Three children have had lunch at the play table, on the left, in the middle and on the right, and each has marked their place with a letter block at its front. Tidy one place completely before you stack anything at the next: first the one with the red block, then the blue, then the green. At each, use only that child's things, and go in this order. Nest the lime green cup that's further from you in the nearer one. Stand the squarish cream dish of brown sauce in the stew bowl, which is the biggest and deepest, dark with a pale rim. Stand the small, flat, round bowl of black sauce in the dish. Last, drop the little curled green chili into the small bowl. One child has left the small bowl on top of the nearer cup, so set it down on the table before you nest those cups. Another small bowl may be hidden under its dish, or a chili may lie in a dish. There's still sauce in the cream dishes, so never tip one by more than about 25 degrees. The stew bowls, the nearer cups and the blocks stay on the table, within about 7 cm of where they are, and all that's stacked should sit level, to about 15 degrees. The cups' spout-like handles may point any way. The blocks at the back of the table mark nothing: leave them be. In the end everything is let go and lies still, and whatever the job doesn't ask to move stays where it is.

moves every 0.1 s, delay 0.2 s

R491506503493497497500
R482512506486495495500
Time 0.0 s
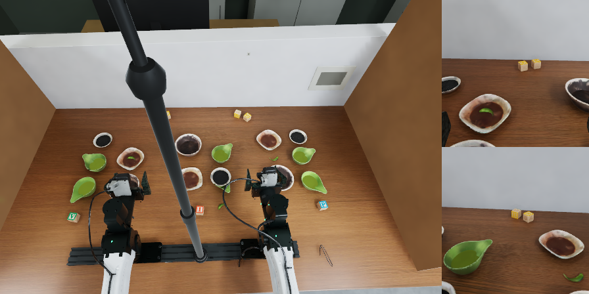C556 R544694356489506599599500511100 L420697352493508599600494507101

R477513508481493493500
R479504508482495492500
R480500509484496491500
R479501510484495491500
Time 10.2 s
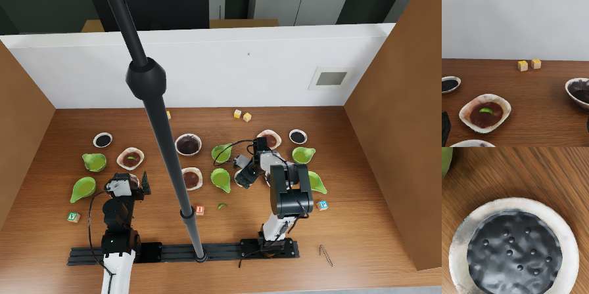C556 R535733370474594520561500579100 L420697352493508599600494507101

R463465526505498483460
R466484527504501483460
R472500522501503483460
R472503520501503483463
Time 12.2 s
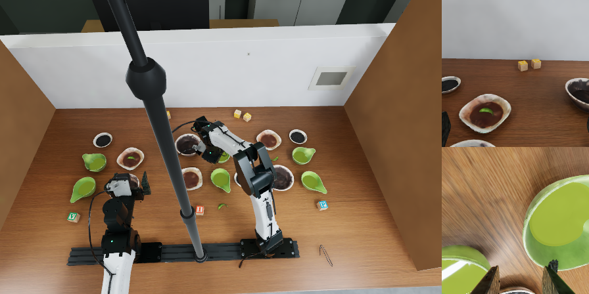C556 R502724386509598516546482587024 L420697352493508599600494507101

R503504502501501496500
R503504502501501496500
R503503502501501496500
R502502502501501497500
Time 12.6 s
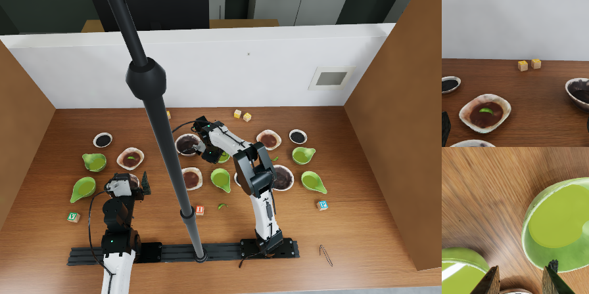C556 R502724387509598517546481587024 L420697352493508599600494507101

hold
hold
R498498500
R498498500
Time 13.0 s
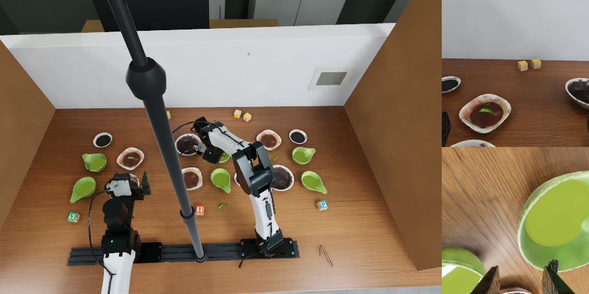C556 R503725387512598517546479586024 L420697352493508599600494507101

R498499500
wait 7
R501508502
R502515503
R503519504
R505517500
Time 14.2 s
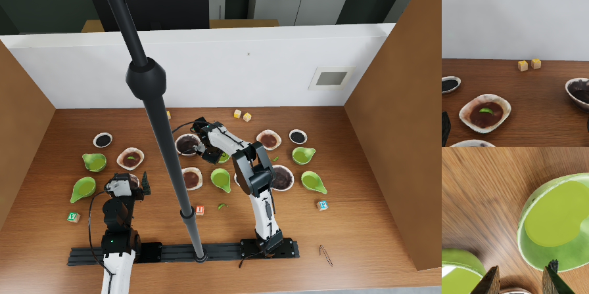C556 R503725388512598518546479586024 L420697352493508599600494507101

R507518497
R508518497
R508519497
R508519496497500498500
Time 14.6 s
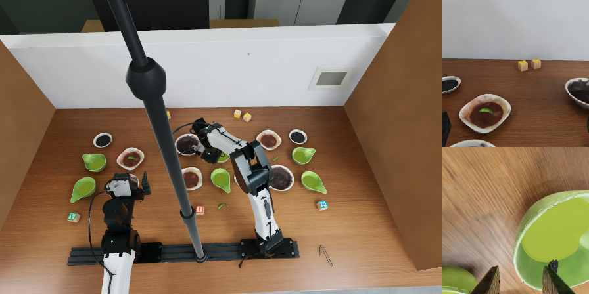C556 R502728389511597520546478586024 L420697352493508599600494507101

R509519497497500499500
R509518497
R509517497
R509514496
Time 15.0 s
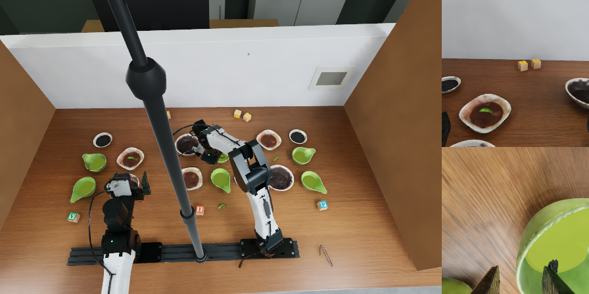C556 R502731390511597519546478586024 L420697352493508599600494507101

R509512496
R509510496
R509509496
R508509496
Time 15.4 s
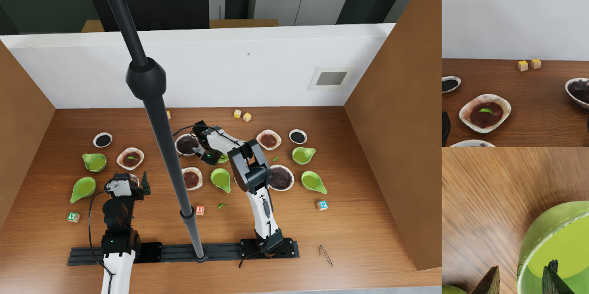C556 R502733390511598519546478586024 L420697352493508599600494507101

R506507496
R503504498
R501502499
hold
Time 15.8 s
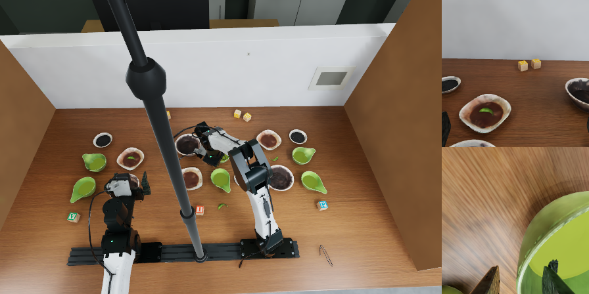C556 R504735389512598518546479586024 L420697352493508599600494507101

hold
hold
R499501499500500500476
R500501500500500500476
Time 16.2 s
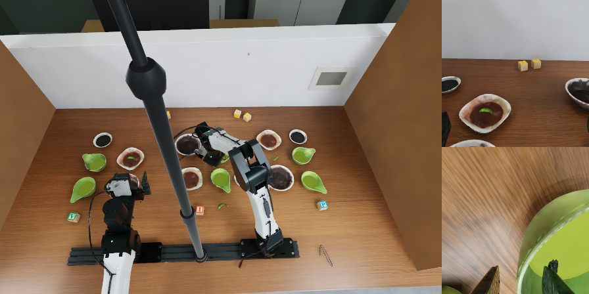C556 R504735389512598517546479586024 L420697352493508599600494507101

R500500499500500500493
R500500499500500500494
R500500499500500500494
R495479507505500503494
R490457514509500505494
R494446500507496504494
R497435486505492503494
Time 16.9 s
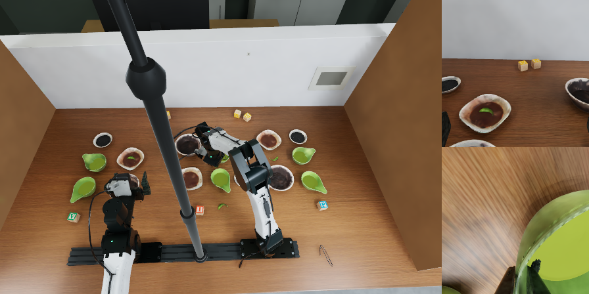C556 R504735389512598517546479586007 L420697352493508599600494507101

R498437476506489504494
R498449470507487504494
R498464464504486502494
R499478460502485500494
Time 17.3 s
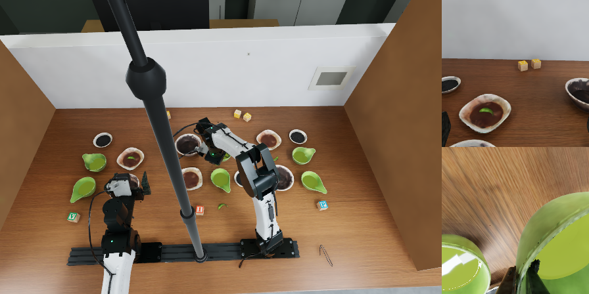C556 R506722384510598519541478589006 L420697352493508599600494507101

R499484459502486501494
R500487459503486501494
R498487464504487502494
R497488469504489502494
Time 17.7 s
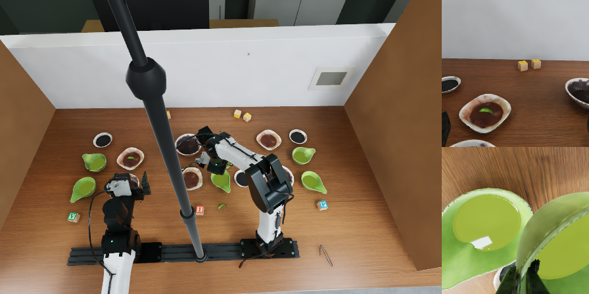C556 R507719370508598519528480594006 L420697352493508599600494507101

R497489474504490502494
R497489479504492503494
R497488487504494503494
R496492494503496502494
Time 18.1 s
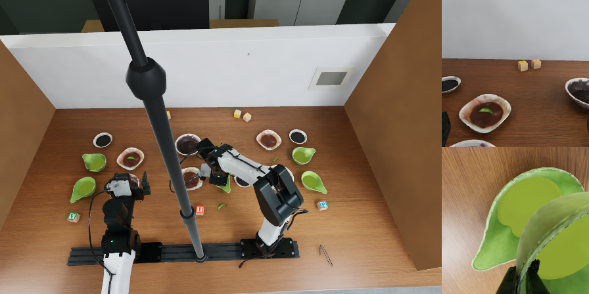C556 R507720359507598519517480596006 L420697352493508599600494507101

R495496498503498502494
R496498498502498501494
R496497498
R496498499
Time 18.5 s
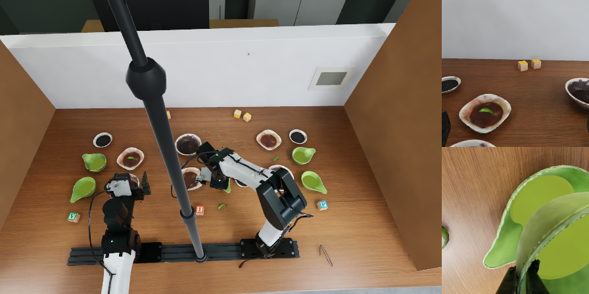C556 R508720357506598519515480597006 L420697352493508599600494507101

R496500499
R497502499501499500495
R497503499
R496501499
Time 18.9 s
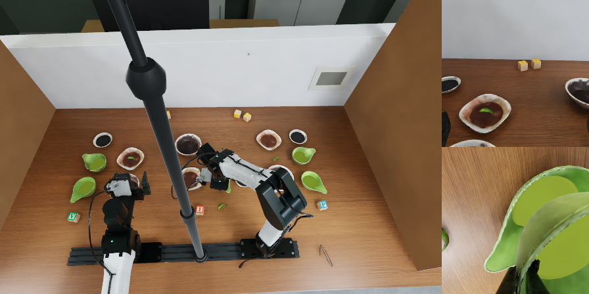C556 R508722357505598520514480597006 L420697352493508599600494507101

R497499499
R496497500
R496496500
R496496500
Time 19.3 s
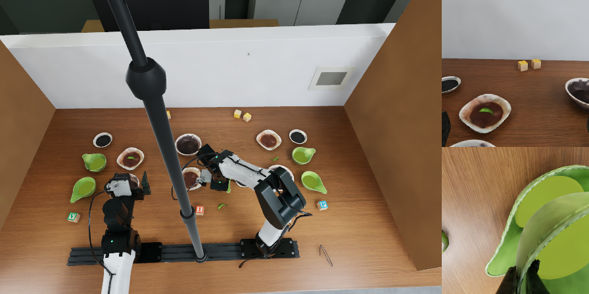C556 R508723356506598519514480597006 L420697352493508599600494507101

R496496500
R497496500
R498496501
R498497501
R498497501
R498497501
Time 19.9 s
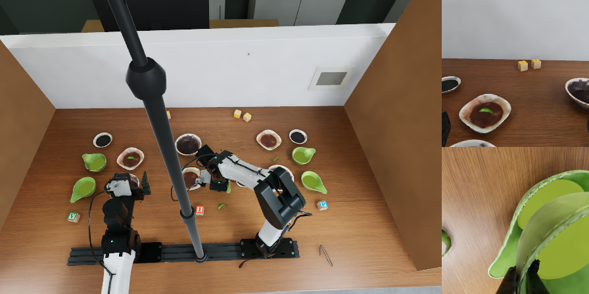C556 R507723356506598519513480597006 L420697352493508599600494507101

R499497502
R499497502
R499497502
R499497501
R499497501
R499497501
R499497501
R499497501
R500498501
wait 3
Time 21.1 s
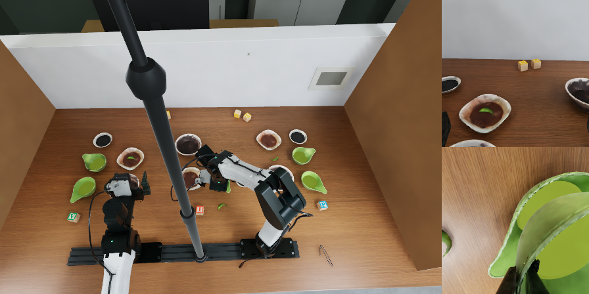C556 R507723356505598520513480597006 L420697352493508599600494507101

hold
R499506502503500498495
R498510502506500497495
R500515500507500495495
R507517496503501493495
R511518495500502493495
R511518496500502494495
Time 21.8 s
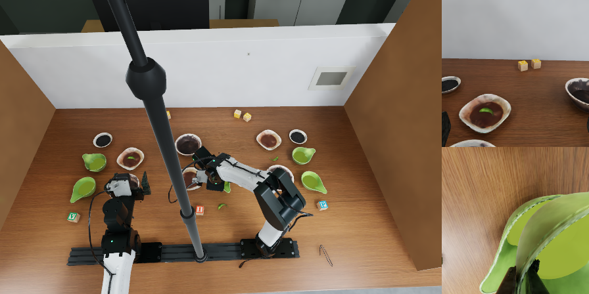C556 R503723358503596527512473595006 L420697352493508599600494507101

R511521495499501494495
R511523494497501494495
R510523494497501494495
R510523494497501494495
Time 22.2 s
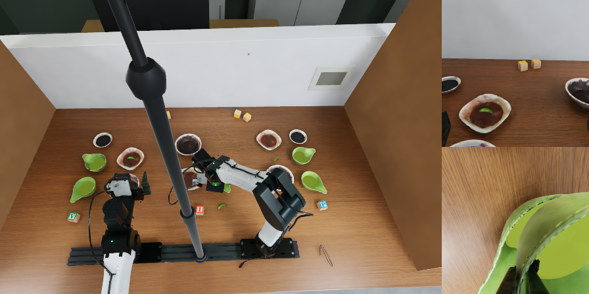C556 R503724358504595530513470594006 L420697352493508599600494507101

R511520493496501494495
R511518493496500494495
R510517493497500494495
R510517493497500494495
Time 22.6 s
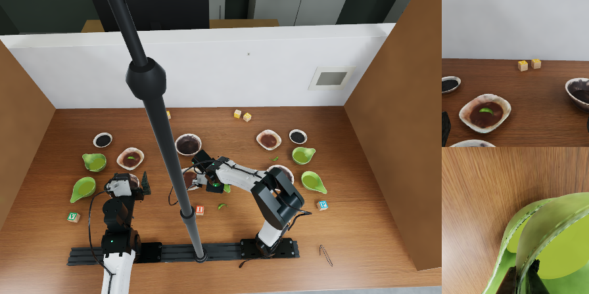C556 R503726358504595530514470594006 L420697352493508599600494507101

R511517493496500494495
R509513494497500495495
R505507497498500497495
R503504497
R503504497
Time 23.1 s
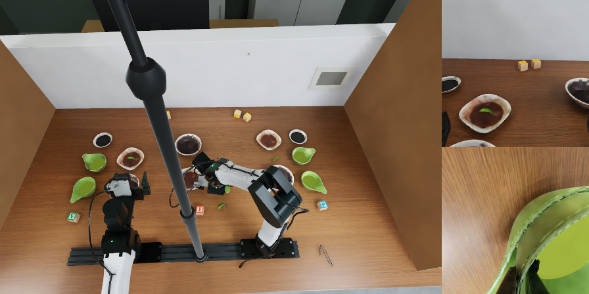C556 R505729357508596528513471595006 L420697352493508599600494507101

R502504498
R502504498
R502503498
R502503498
R502503498
R502503498499500500519
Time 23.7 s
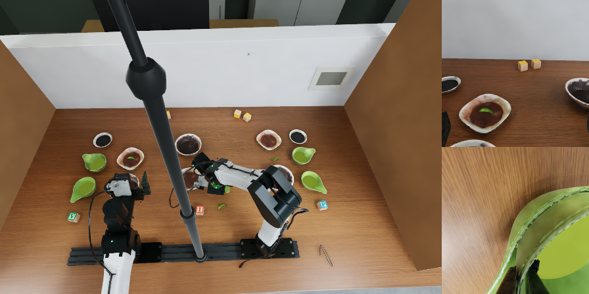C556 R505729357508596528512471595006 L420697352493508599600494507101

R502503498499500500519
R500501498499500500513
R496495502
R496494503
R496494503
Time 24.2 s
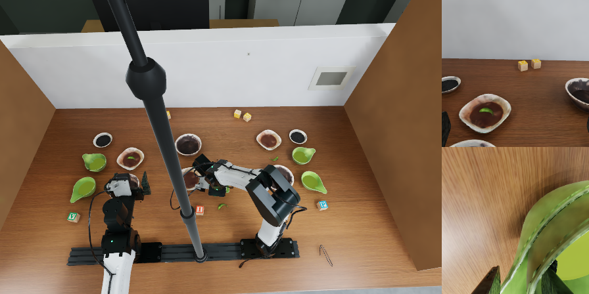C556 R507731356511596526512473595023 L420697352493508599600494507101

R487475506505499506500
R479457509510499510500
R480453504510497509500
R484458495507495506500
R482481491507490502500
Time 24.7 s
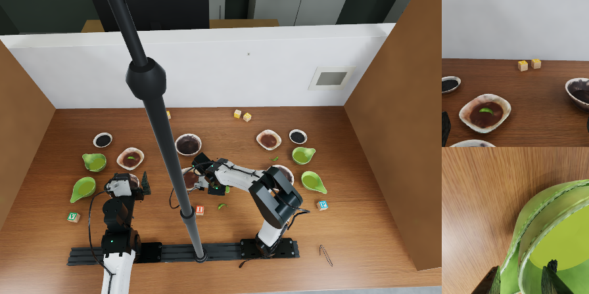C556 R505726356508595529512470595023 L420697352493508599600494507101

R474496494510485502500
R470505496512481502494
R477512493512479498494
R478515492512479497500
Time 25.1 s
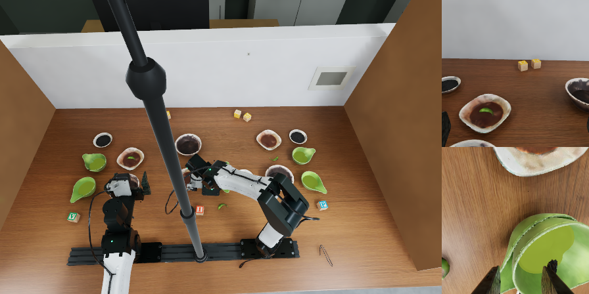C556 R496720355498593537503463593022 L420697352493508599600494507101

R480515493511480496500
R489513495508485495500
R493514497507487494500
R493513498507488495500
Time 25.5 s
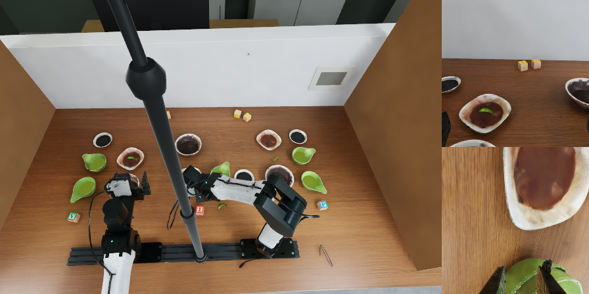C556 R486724353486588546484452586018 L420697352493508599600494507101

R492513497507489496500
R494513497506490495500
R499510498504494495500
R501510501503497496500
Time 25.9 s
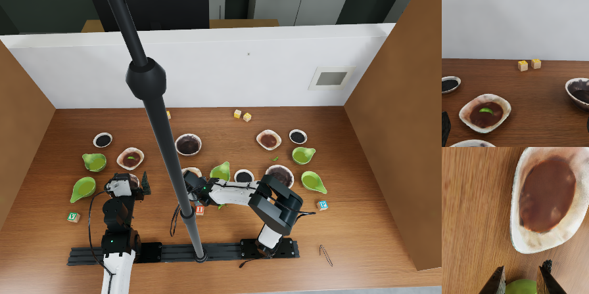C556 R482727352481585549473447581018 L420697352493508599600494507101

R502509503503499497500
R502511504502500497500
R503512504501500497500
R503512505
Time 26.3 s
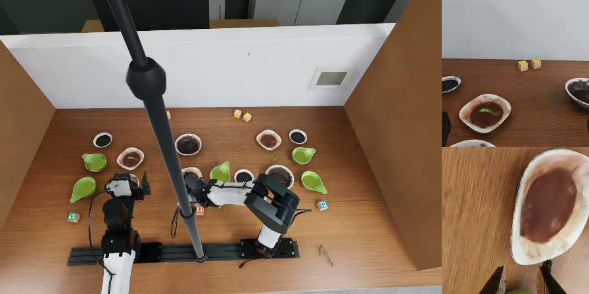C556 R481729353480584550469446579018 L420697352493508599600494507101

R503508503
R504506502
R504504502
R504504502
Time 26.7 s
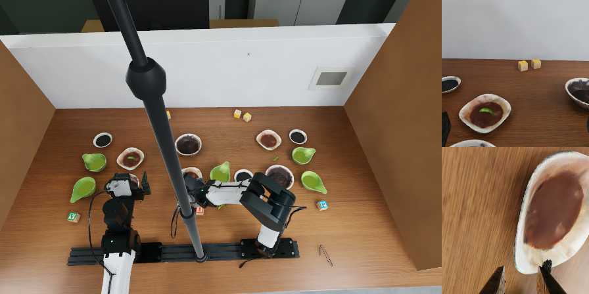C556 R480731353480584550468447578018 L420697352493508599600494507101

R504504502
R504504502
R504503502
R503501501
hold
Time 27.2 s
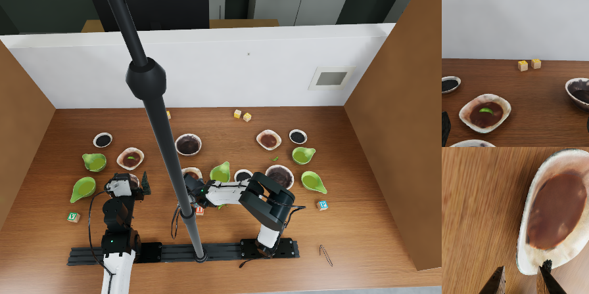C556 R480732353481585550468447578018 L420697352493508599600494507101

hold
hold
hold
R498505503
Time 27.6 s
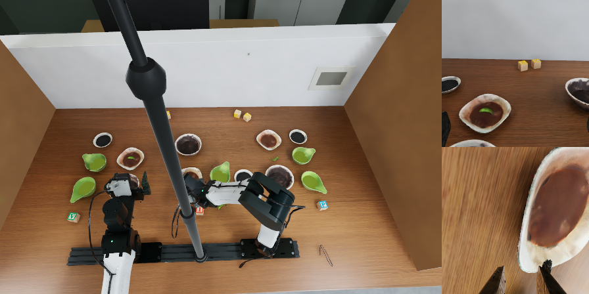C556 R481732353482584550468447578018 L420697352493508599600494507101

R496511506
R498511505
R499512505
R496509506
R496510506
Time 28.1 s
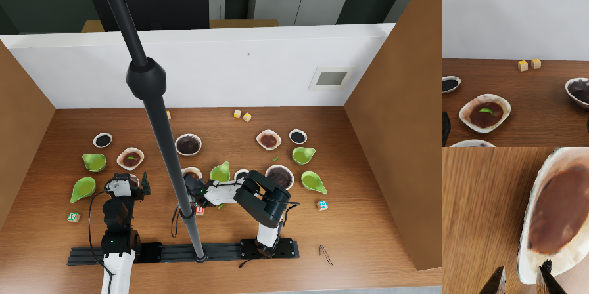C556 R480734355482584551468446578018 L420697352493508599600494507101

R496506503
R495504503
R493503504
R493505505
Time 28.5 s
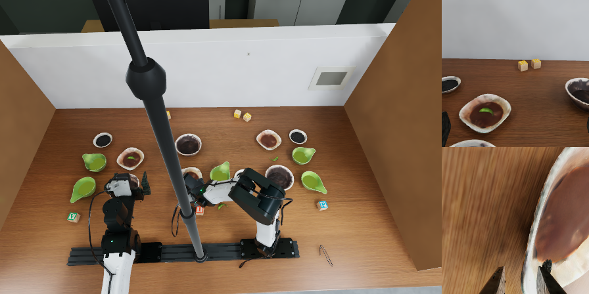C556 R481738357483584551468446578018 L420697352493508599600494507101

R493505506500499502500
R492502506
R493501503
R494500501
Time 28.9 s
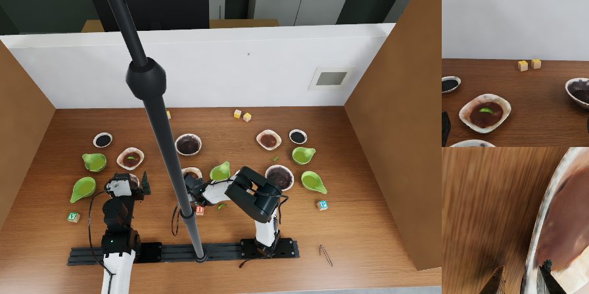C556 R480740358483584552468446578018 L420697352493508599600494507101

R494499500
R494499500
R494499500
R494499500
R494499501
R495498501
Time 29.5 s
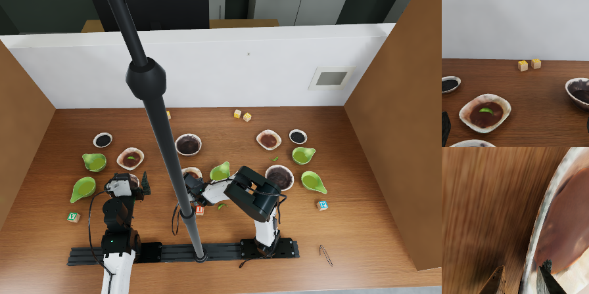C556 R480740359483584552468445577018 L420697352493508599600494507101

R496498501
R497498501
R498498501
hold
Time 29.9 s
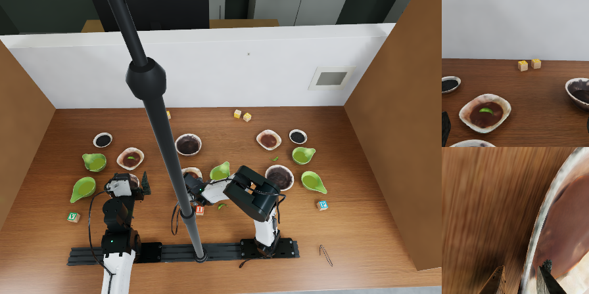C556 R479740359482584551468446578018 L420697352493508599600494507101

hold
hold
R501499500500500500482
R500499500500500500482
R502501499500500500491
